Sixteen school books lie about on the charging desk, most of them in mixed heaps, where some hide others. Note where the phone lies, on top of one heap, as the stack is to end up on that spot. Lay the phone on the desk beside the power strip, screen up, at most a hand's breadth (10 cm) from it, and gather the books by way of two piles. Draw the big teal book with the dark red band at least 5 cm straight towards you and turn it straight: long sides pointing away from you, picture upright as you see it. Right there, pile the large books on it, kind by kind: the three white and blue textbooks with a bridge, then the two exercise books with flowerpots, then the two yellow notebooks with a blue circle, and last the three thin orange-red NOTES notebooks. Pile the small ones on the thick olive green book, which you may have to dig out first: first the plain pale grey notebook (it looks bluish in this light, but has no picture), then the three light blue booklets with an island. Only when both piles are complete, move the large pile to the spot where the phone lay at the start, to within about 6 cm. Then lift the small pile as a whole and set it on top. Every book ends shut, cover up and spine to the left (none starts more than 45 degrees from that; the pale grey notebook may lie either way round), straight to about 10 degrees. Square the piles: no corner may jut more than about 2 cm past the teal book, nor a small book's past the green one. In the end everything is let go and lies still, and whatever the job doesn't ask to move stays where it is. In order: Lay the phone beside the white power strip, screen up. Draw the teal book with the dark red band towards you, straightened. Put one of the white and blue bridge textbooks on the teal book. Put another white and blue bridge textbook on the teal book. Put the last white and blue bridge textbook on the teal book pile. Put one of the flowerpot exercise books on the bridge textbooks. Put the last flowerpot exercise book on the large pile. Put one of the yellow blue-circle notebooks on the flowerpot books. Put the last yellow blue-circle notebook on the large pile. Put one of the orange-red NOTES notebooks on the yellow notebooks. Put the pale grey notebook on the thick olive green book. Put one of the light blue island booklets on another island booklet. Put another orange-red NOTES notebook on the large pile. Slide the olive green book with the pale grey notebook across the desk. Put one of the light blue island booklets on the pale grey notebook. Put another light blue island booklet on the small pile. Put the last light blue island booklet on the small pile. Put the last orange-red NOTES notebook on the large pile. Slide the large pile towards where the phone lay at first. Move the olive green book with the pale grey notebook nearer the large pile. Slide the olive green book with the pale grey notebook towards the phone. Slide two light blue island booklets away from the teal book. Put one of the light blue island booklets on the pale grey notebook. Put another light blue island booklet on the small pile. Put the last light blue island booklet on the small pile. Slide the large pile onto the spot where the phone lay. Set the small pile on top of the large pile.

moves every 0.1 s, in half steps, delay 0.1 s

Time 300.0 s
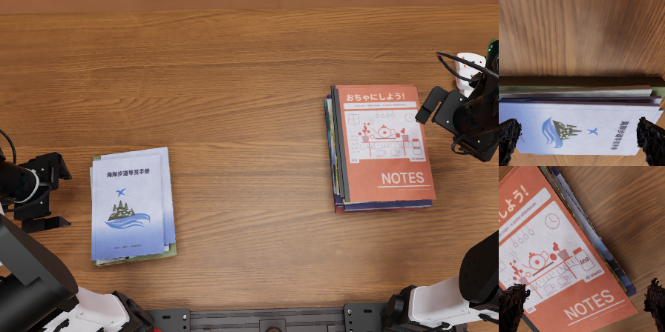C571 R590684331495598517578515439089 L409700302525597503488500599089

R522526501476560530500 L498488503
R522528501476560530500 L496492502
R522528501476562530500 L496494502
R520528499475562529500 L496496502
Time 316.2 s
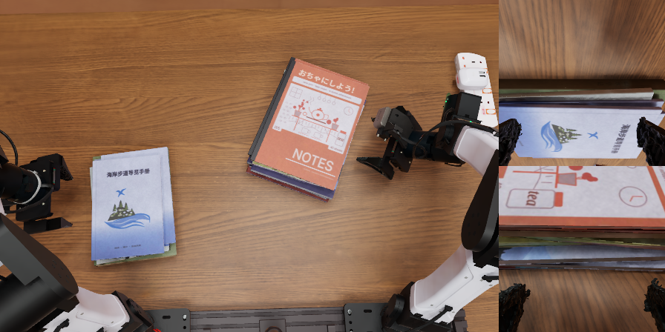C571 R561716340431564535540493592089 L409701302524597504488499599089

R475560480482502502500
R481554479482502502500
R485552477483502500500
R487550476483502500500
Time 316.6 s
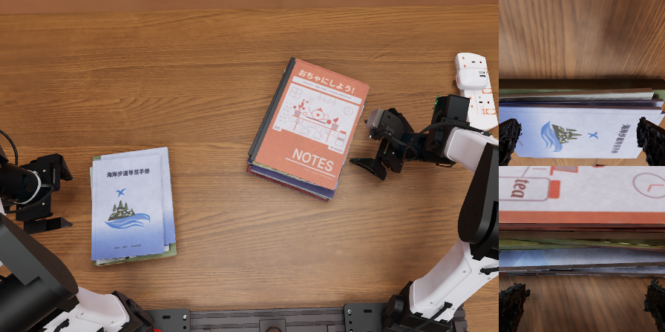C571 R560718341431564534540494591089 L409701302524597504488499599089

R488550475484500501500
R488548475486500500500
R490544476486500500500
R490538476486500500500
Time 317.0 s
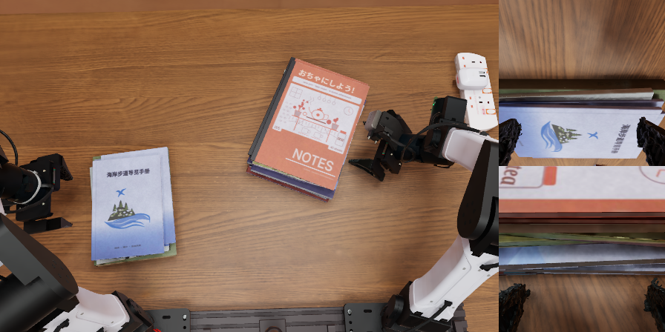C571 R560720340431564534540495591089 L409701302524597504488499599089

R490538476486500500500
R490538476487500501500
R490538476487500501500
R491532479488500499500
R494518488494500498500
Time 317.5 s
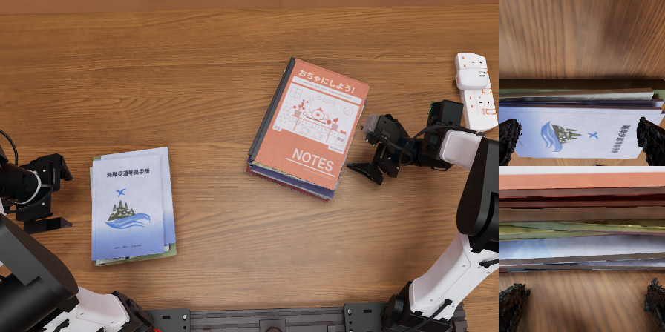C571 R559723338430564531540500592089 L409701302524597504488499599089

R497512493
R499512494
R502510494
R502510494
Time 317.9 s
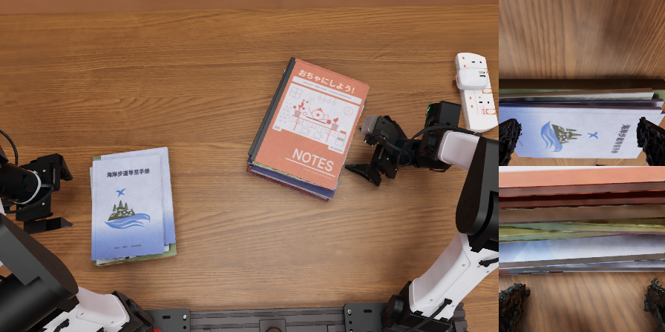C571 R558723338430564531541500591089 L409701302524597504488499599089

R502510494
R501510496
R501508496
R501508496
R501508496
R502508497
R502508497
R502508497
R502508497
R502508497
R502508497
R495506497
R488506499496500495500
R479502502497498498500
R477496505499498502500
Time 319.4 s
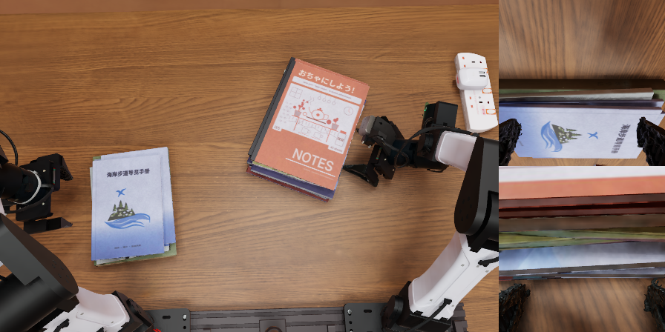C571 R556723338429564530539501592089 L409701302524597504488499599089

R477492508502498504500
R470486511503496507500
R463484511503494510500
R458482512503494510500
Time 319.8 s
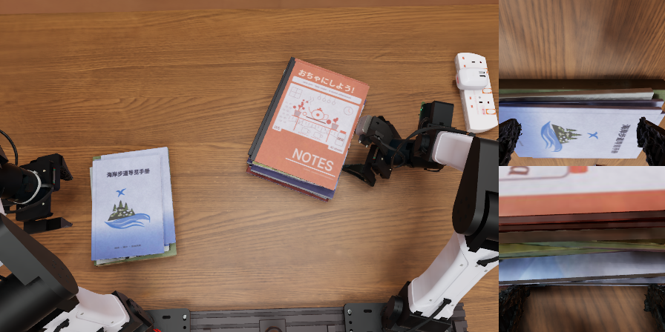C571 R555723338429563530540501592089 L409701302524597504488499599089

R454482514503496507500
R451482514504498505500
R451478514504500505500
R454476514505502503500
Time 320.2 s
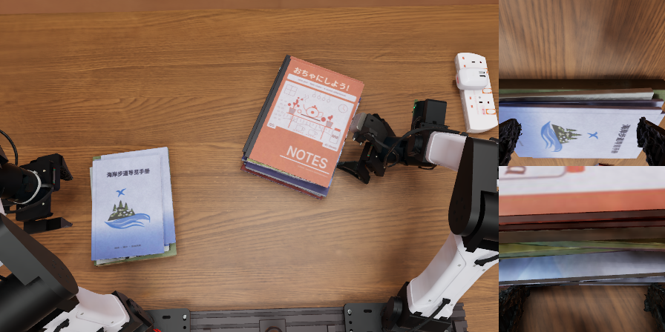C571 R551723340429563531541501591089 L409701302524597504488499599089

R456476513505504503500
R456476513505504503500
R455476515502504504500
R455476515502506504500
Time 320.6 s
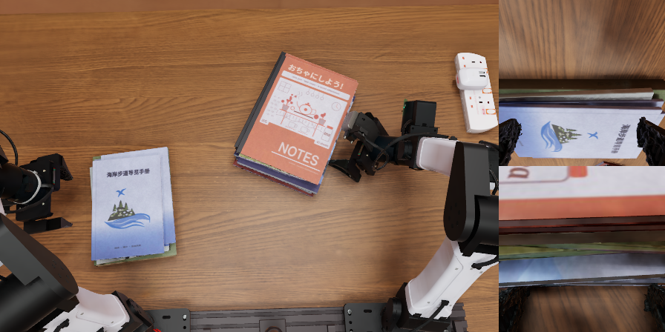C571 R547723341431563535545499589089 L409701302524597504488499599089

R457476516502506504500
R458476517502506504500
R459478520501504506500
R458482522
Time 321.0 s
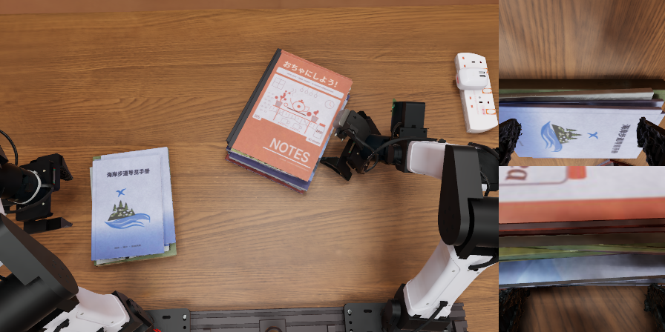C571 R543723343432564537548499588089 L409701302524597504488499599089

R457484526
R458486529
R456486530501498506500
R455484532502496504500
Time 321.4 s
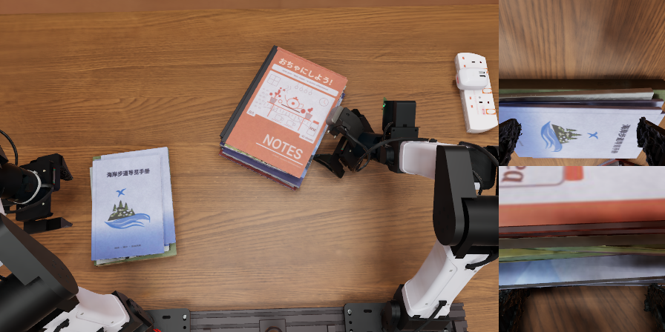C571 R539723344433564537549501587089 L409701302524597504488499599089

R457484533502492504500
R459484534503488502500
R461484534502484504500
R463486532504482505500
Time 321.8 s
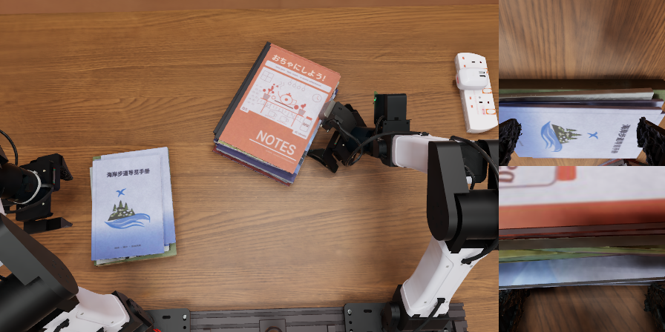C571 R536723348432565534546501589089 L409701302524597504488499599089

R464486531505480506500
R463488528504478508500
R460488526504478508500
R457488523504476508500
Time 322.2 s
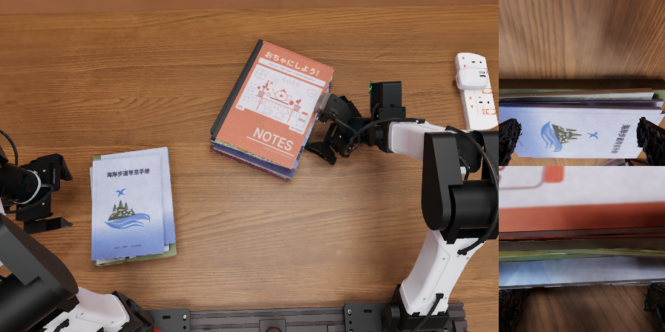C571 R535723352430565530540501591089 L409701302524597504488499599089

R456490520503476510500
R455490519503476510500
R451490517503476510500
R449492513503476510500
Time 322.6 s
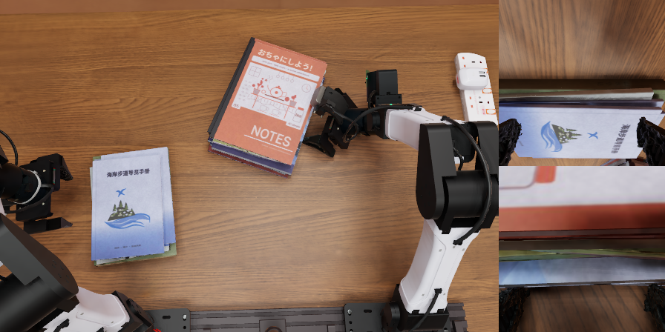C571 R533723355428565525534501594089 L409701302524597504488499599089

R448492512502474511500
R446492511502474511500
R444492510502474511500
R443494508502474511500
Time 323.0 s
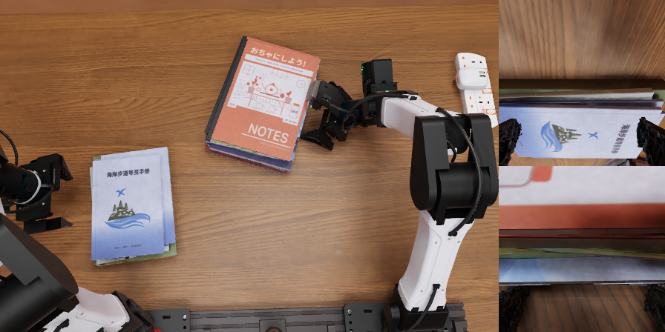C571 R531723358427565520527501596089 L409701302524597504488499599089

R441494507501474513500
R439494506501472513500
R438494505501474513500
R437496502501474513500
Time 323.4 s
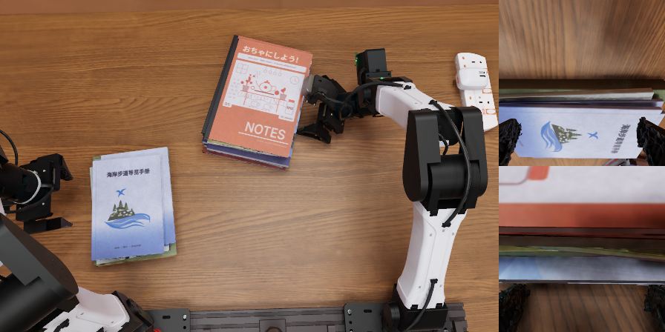C571 R529723361426565514520501598089 L409701302524597504488499599089

R436496501498474513500
R434496500498474513500
R432496499500474514500
R431498498500474514500
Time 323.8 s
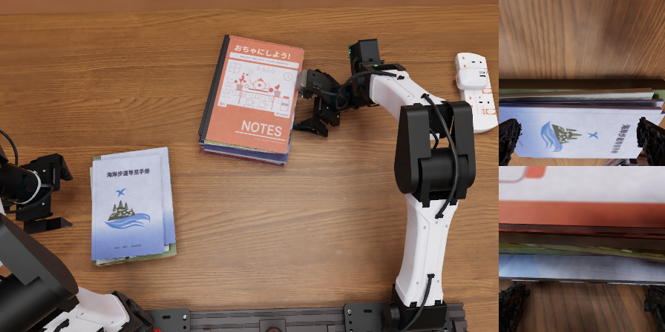C571 R525723364425565508511501599089 L409701302524597504488499599089

R432498496500474514500
R430498495500474514500
R429498494498474513500
R427500492498474513500
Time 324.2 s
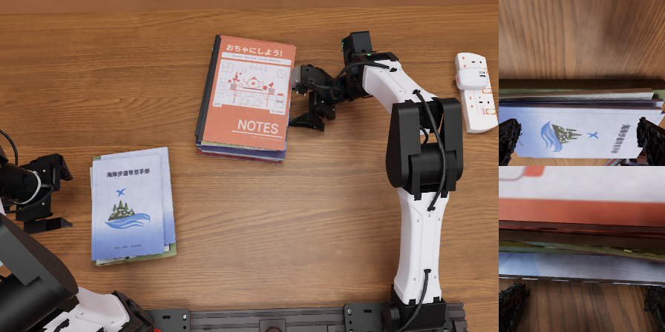C571 R522723366424565502503501600089 L409701302524597504488499599089

R425500491498476513500
R425500489498478513500
R427502485497482515500
R429502482497484515500
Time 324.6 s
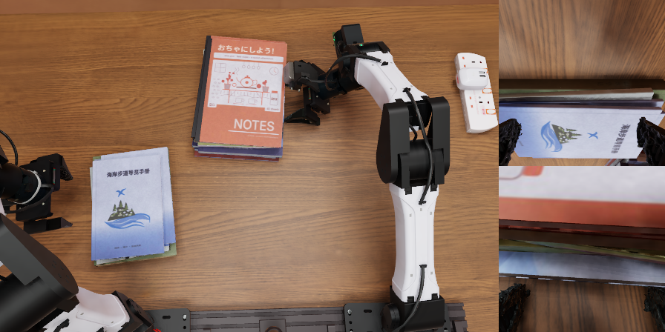C571 R519723368424565498499501600089 L409701302524597504488499599089

R445502481496486512500
R457500482497490508500
R479494492501492506500
R498490499502496501500
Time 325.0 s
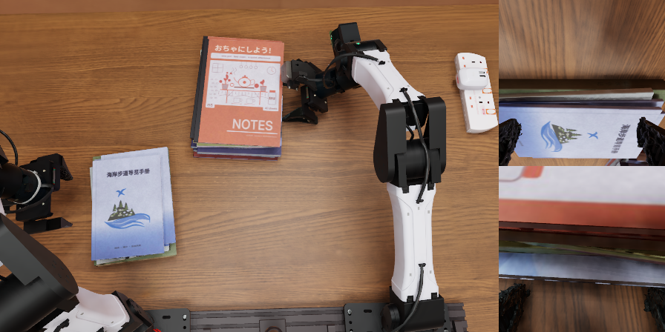C571 R518723368424565498498501600089 L409701302524597504488499599089

R518486503503496500500
R535482505504498498500
R545466510
R546450515
R539416520505504503500
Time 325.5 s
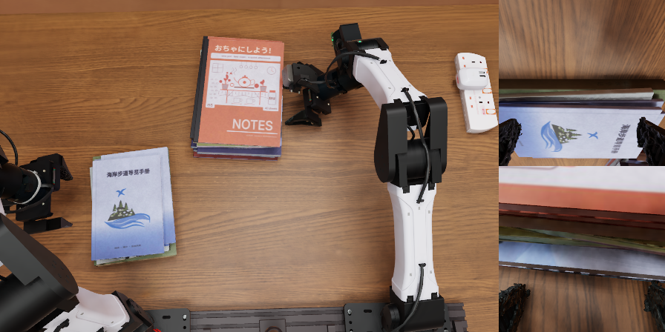C571 R523723365427568492494505600089 L409701302524597504488499599089

R526382526508504506500
R509356533513514506500
R501340533514522505500
R501324530507544497500
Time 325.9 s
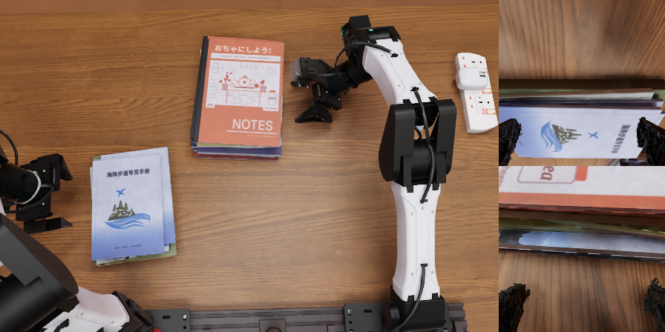C571 R526714366431572495499507600089 L409701302524597504488499599089

R499308526504562491500
R479310512498576486500
R462322495490584483500
R470370494489564492500
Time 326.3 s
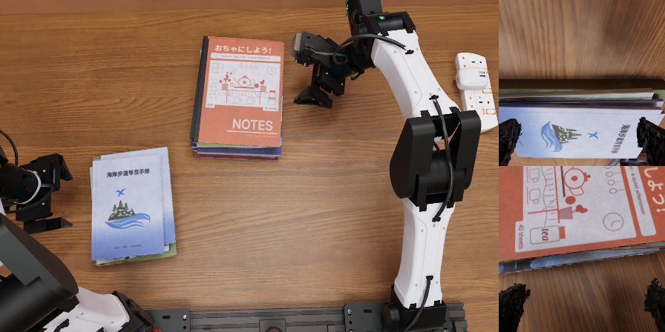C571 R524695367442580512526504596089 L409701302524597504488499599089

R489410502493544503500
R506440509497528508500
R510442510502518511500
R506440509505512513500
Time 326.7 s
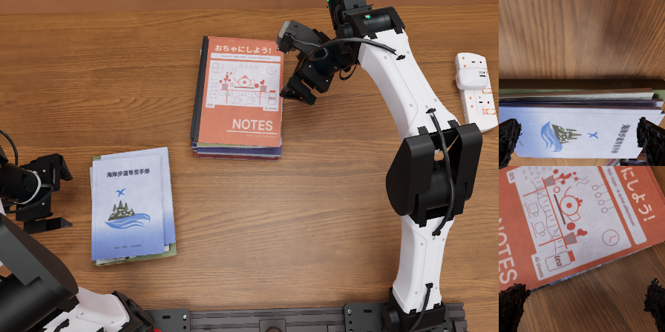C571 R521692366449584517541507591089 L409701302524597504488499599089

R503438507507508515500
R501438506508506513500
R498444503509502511500
R493460503506498509500
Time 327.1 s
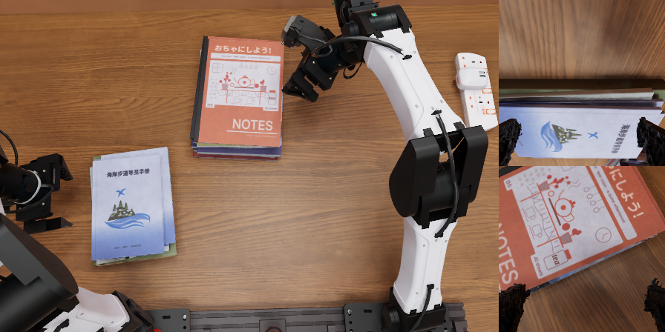C571 R522686366446582520545507589089 L409701302524597504488499599089

R493478503504498505500
R496494502
hold
hold
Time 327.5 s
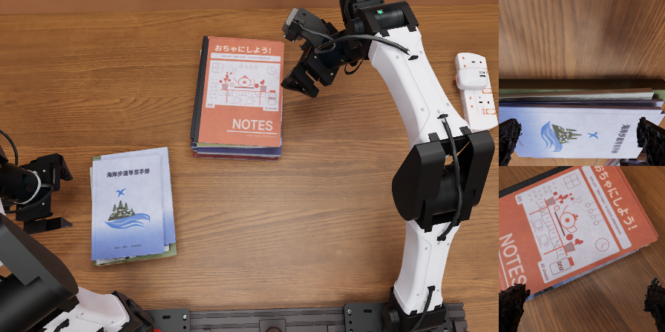C571 R521684367444580521544507590089 L409701302524597504488499599089

hold
R469492488495524489500
R438480476489548480500
R419482465487564474500
R414490462484572471500
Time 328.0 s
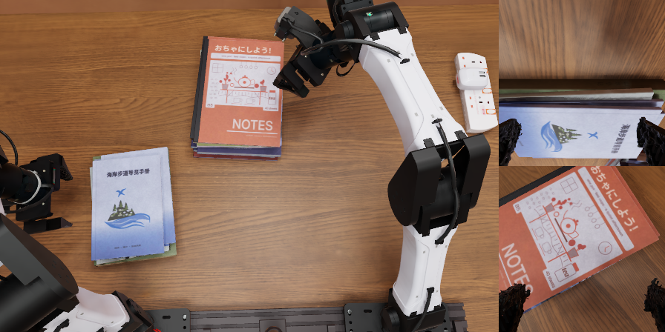C571 R513681363452584525556507583089 L409701302524597504488499599089

R444504475485572472500
R464510492490568473500
R479526502492556477500
R485542507491546479500
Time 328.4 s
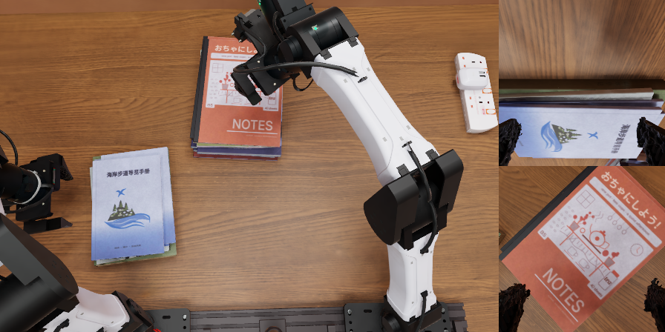C571 R502675357469590531577505563089 L409701302524597504488499599089

R495546507493532483500
R501542508496520485500
R504536508498512489500
R503534507498506489500
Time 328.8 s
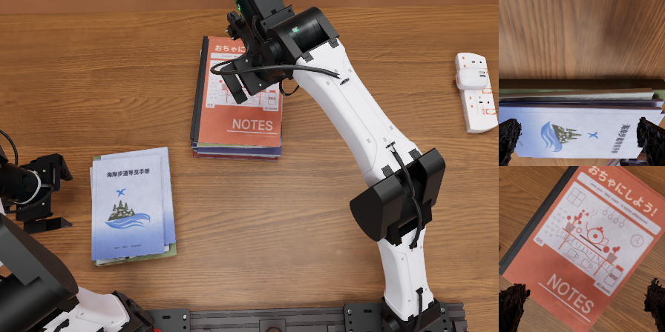C571 R501677357476591532584503554089 L409701302524597504488499599089

R501536506497504490500
R499536504497502490500
R500532503497502490500
R499520502499500494500
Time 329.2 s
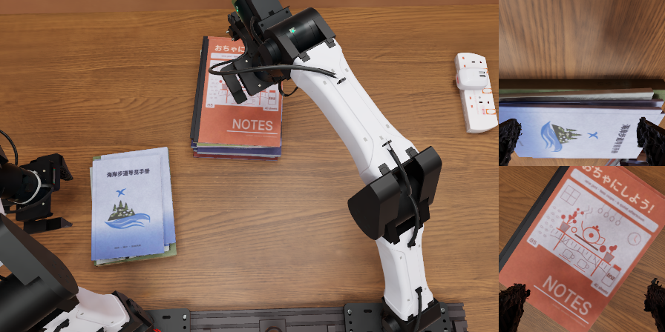C571 R501680358479592532585501552089 L409701302524597504488499599089

R500508500
hold
hold
R515506506499496502500
